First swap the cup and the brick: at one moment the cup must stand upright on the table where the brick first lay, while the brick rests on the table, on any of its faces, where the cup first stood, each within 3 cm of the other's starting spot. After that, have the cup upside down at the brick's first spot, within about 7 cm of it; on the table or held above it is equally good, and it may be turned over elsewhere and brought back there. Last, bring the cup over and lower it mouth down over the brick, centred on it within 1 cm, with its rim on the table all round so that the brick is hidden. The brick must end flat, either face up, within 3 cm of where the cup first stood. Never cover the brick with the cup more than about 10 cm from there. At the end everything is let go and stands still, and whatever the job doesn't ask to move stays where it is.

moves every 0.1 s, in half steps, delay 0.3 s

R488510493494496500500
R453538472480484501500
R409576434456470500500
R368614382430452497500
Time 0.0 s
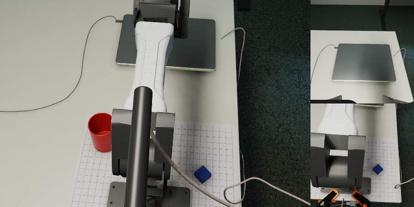C556 R494676420505567574600500494075

R361644325405444489500
R416626348417462488500
R441626317409462476500
R464608298406460469500
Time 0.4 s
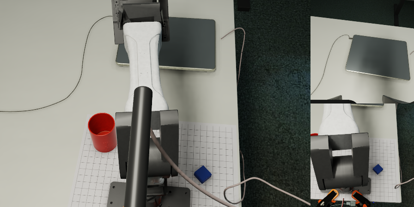C556 R481679416494573569600500508075

R469594277404450461500
R496574292410454456500
R524548341430472461500
R533530396453488472500
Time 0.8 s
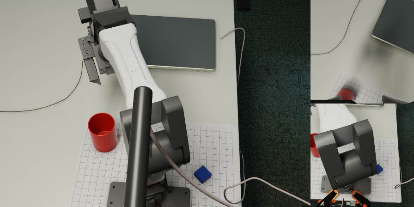C556 R465693395486591538594500534075

R531520434467498480500
R524518455475500485500
R518518461479500487500
R516518465481500489500
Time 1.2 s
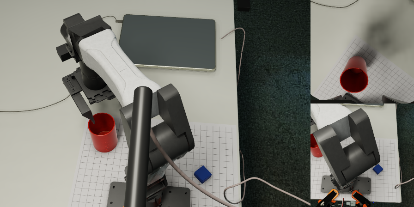C556 R462699372496600507585500553075

R516520467481500489500
R513516471483498489500
R509510482490498493500
R504504492
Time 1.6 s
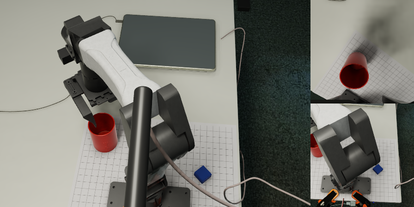C556 R463700370498600503585500553075

hold
hold
hold
hold
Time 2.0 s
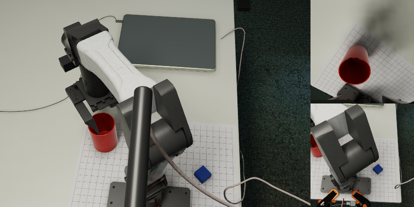C556 R465702367502600497584500554075

R488512505500496502500
R478524507500492502500
R468536510502488502500
R461542518504486502500
R467530524506490506500
R475518525508496506500
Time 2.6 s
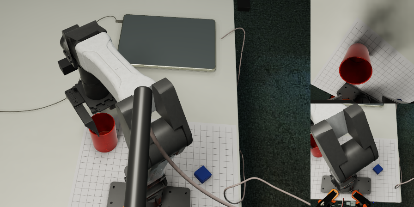C556 R464703365503600495583500556075

R476528531508500508500
R472546535508500506500
R472560537506500506500
R470560540508500506500
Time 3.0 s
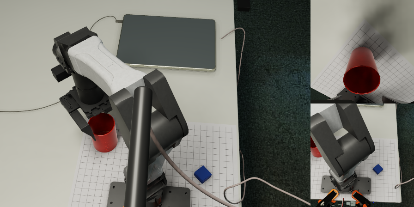C556 R461707366504600494580500560075

R472540535510500507500
R476526533512500507500
R477516529510500507500
R481512523508498508500
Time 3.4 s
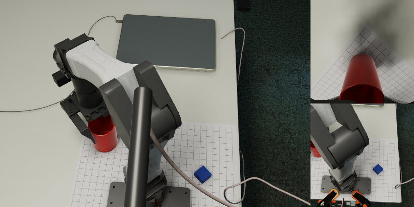C556 R460715368506600492580500560075

R485510519506498506500
R487508517506498506500
R489506515506498504500
R489506515506498504500
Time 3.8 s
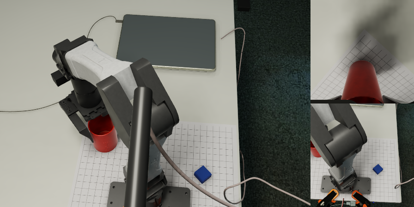C556 R458717369504600494580500560075

R489506515506498504500
R491506512504500504460
R494504508502500502460
R496502504502500502460
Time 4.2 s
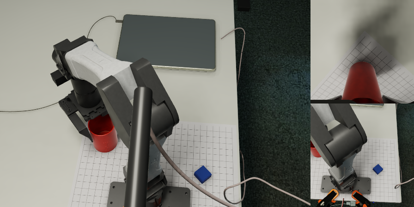C556 R458718370503600495580500560075

R496502504502500502460
R496502504502500502460
R496476504
R496448504
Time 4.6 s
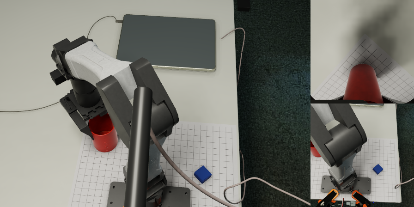C556 R457718371502600496580500560064

R496450504
R500454502
R508468492
R509474488
R509474488
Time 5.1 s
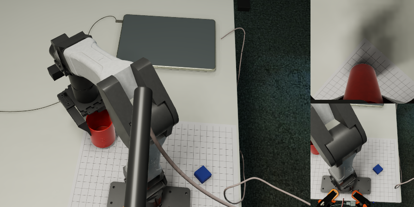C556 R456715373501600499580500560064

R507474490
R508476492
R506482494
R506488494
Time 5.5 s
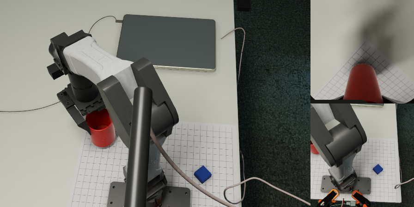C556 R456714373501600498580500560064

R504494496
hold
hold
R498500504
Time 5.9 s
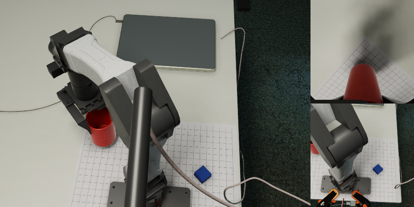C556 R457712372502600497580500560064

R498500504
R498500504
R525502517500516500490
R552502531500532500490
R547502528500530500490
R554502529500532500490
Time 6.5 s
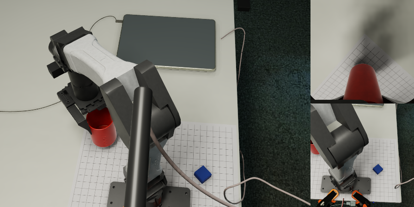C556 R457711371502600497580500559064

R558502531500532500490
R547502526500526500490
R554504531500530500490
R556504535498532500490
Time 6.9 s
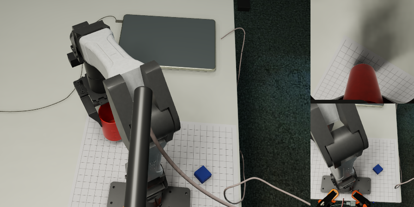C556 R465711376501600497590500544064

R546506530498526500490
R554510533496530500490
R556514531494532498490
R545514528494526500490
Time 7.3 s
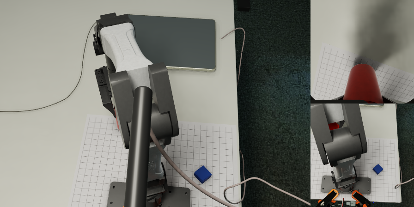C556 R474711382501600498597500525064

R547512528496528500490
R539512524496524500490
R539514528496526500490
R535516522496522500490
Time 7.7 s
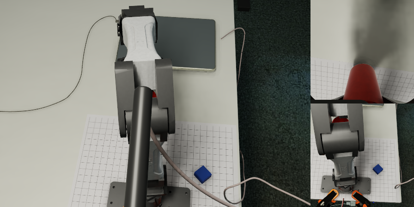C556 R482711386500600498600500509064

R523524515496514500490
R513530511496508500490
R509534514496504500490
R511538513
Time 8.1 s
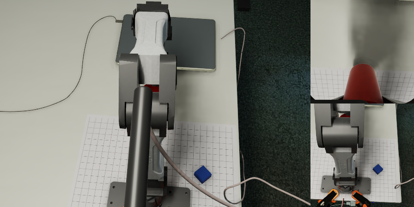C556 R488710390500600498600500497064

R509538514
R508538510
R504542506
R504542502
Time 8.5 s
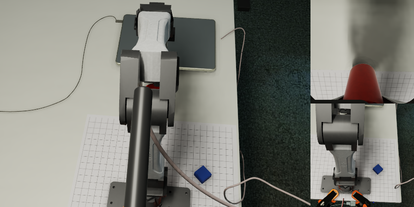C556 R490712391500600497600500495064

R504542498494502500490
R504538496494502500490
R504534496494502500490
R504532496494502500490
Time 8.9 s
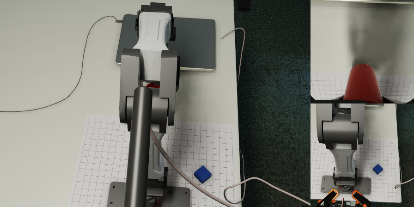C556 R490713392500600499600500494064

R504530494494502500490
R504530494494502500490
R504526494494502500490
R502516500
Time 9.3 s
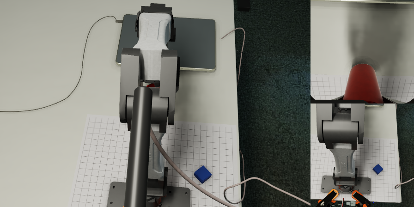C556 R490714392500600499600500494064

R502506504
hold
hold
R500500502502500500514
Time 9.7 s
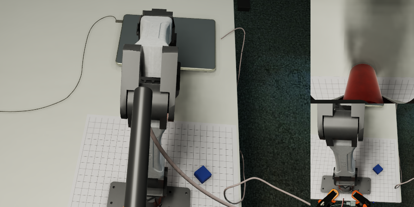C556 R490718391500600496600500494064

R500500502502500500512
R500500502502500500511
hold
R500498496
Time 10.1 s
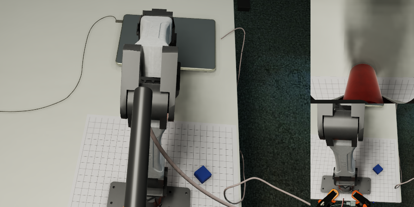C556 R490718391500600496600500493069

R500498494
R500498494
R499476486
R499454478
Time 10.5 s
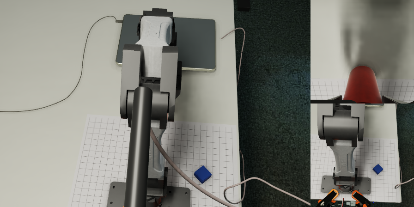C556 R490718392500600497600500493074

R499430472
R499412470
R518422459502516500500
R539442442502530500500
R535464446498528500500
R535482436496534500482
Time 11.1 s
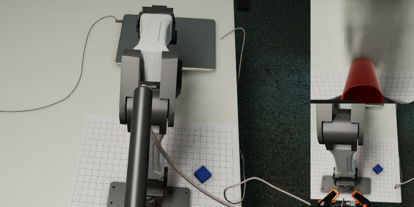C556 R490713389500600495600500493074

R532496428492536502482
R540508418494546502494
R542514418498550502507
R521508445500534500500
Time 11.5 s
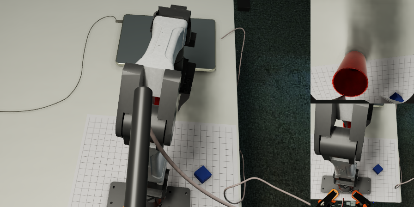C556 R498708383500600498597500477055

R520514453502532500500
R526518455504534498500
R524516461504530498500
R528518461506532498500
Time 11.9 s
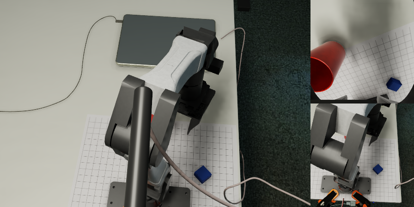C556 R504711370498600495589500454055

R536522462508534496500
R530518468506528496500
R530518468506526496500
R531516474508520494500
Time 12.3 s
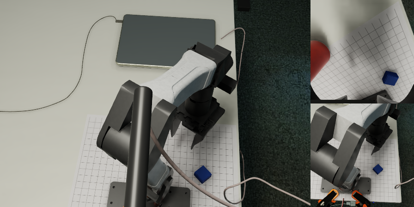C556 R508714362496600494578500438055

R534520466508524494500
R531516470506514494500
R527510479506502494500
R525506485506496492500
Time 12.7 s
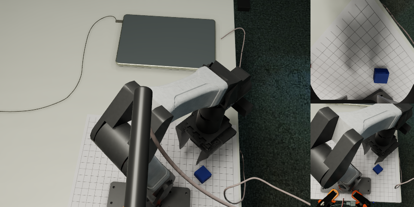C556 R512718355494600495565500424055

R521506487506494494500
R517504489504494494500
R516502491504494494500
R516502491504494494500
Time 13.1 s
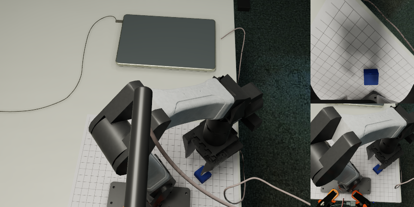C556 R516721351494600496560500420055

R517504489504494496500
R515502489504494496500
R514500495504494496500
R508500500502494496500
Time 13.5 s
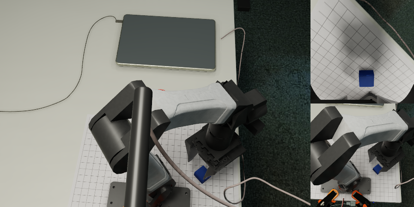C556 R517722349495600496561500421055

R506500502
R504500502
R504498502
R504498502
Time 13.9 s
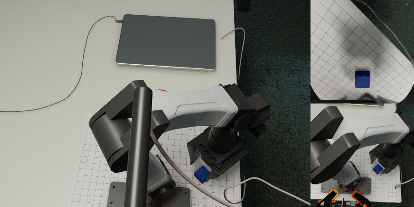C556 R518722347496600497561500421055

R504498502
hold
hold
hold
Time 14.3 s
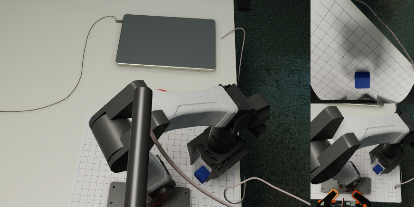C556 R518723347496600497562500422055

hold
hold
hold
hold
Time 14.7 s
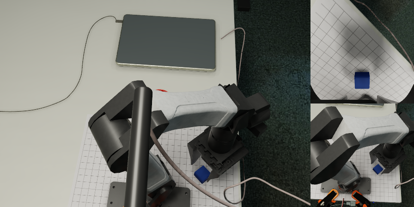C556 R519722347497600497563500422055

R508520506
R515540511
R512554509
R506558506
R504544506
R506532506
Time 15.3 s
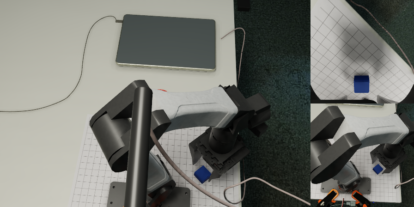C556 R520725348498600498563500422055

R504520506
R500514504
R496512500
R494510500
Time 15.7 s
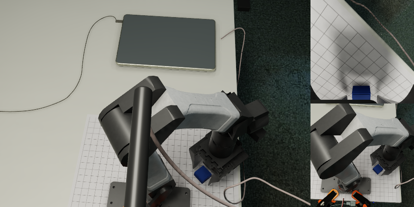C556 R521731348498600498563500422055

R492510498498500506460
R492508498498498504460
R494504500498498502460
R496502500500500502471
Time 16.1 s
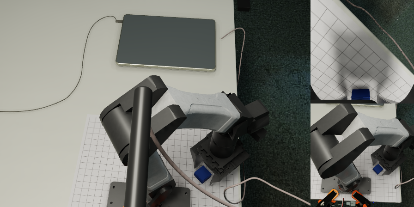C556 R522731349499600499563500422055

R496502500500500502471
R498502498500500502472
R498474498
R498446498
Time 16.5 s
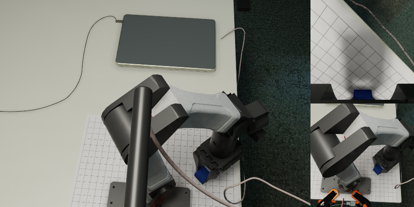C556 R521732349498600498563500422030

R498446498
R502452502
R502468500
R500474500
R502476502
R506476502
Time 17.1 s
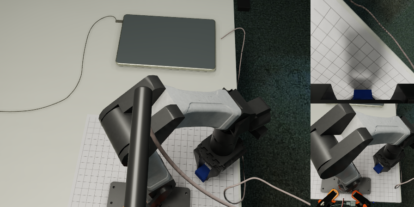C556 R521729349497600498563500422030

R506478504
R506486502
R502494500
hold
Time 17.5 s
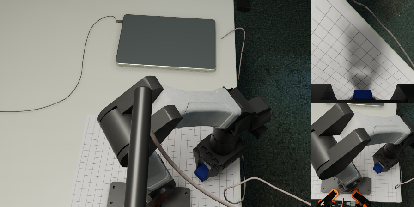C556 R520727349496600497563500422030

hold
hold
hold
R477480521500484500490
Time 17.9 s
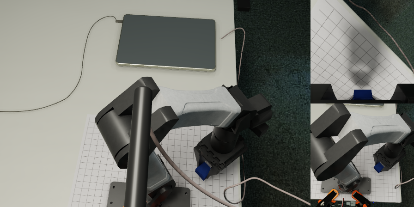C556 R521725349497600498563500422030

R452460542500468500490
R431440558500456498490
R423432556500456500490
R420440544496464502490
R420452534494468504490
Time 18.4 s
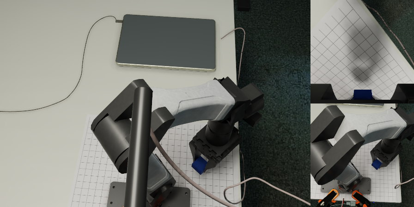C556 R518723352498600498570500428030

R435468519492480504490
R433482515492480504490
R425490516494478502490
R429496516496478502490
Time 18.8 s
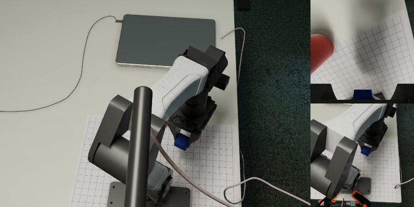C556 R507713362500600500588500452030

R427500520498480500490
R425502522498480500490
R427502522498480500490
R427514524498478500490
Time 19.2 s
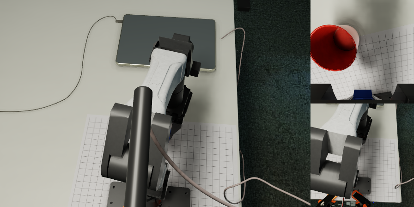C556 R494711366499600498595500470030

R427524526498478500490
R435528527500480500490
R436540535504478500490
R434552539506476502490
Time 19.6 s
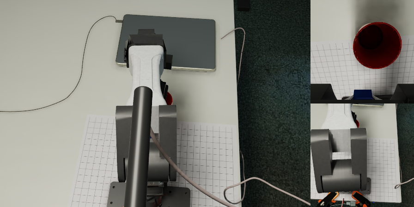C556 R483710368500600496599500488030

R438554539506476502490
R440560537506478502490
R446560533506478502490
R449560527504480502490
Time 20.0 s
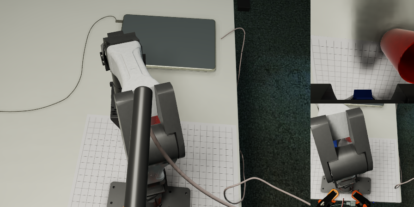C556 R474714369501600494600499503030

R457556522504482502490
R473542515504490502490
R480542509
R486542505
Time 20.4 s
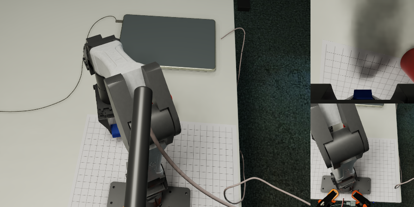C556 R466721373501600495599499517030

R488546501
R490546497
R492542496
R494540496
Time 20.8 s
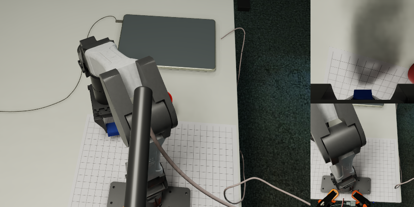C556 R462724376500600498598500521030

R496542494
R498540494
R498536492
R498530492
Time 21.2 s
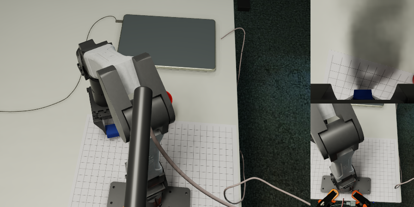C556 R461727376500600498598500522030

R498528492
R498526490
R500526490
R500526490
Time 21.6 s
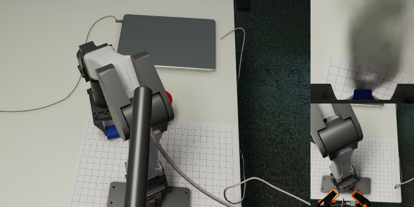C556 R461729377500600498598500522030

R499524488
R500520490
R498510496
R498504502
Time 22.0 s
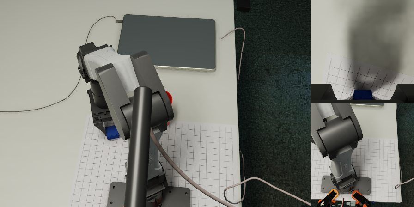C556 R461730377500600499598500522030

hold
hold
R500502502500500500527
R500502502500500500527
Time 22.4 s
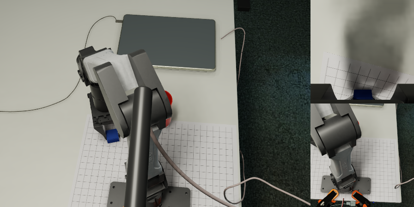C556 R461732375501600497598500521030

R498502502500500500526
R500500500500500500506
R502498496
R502498496
R502498496
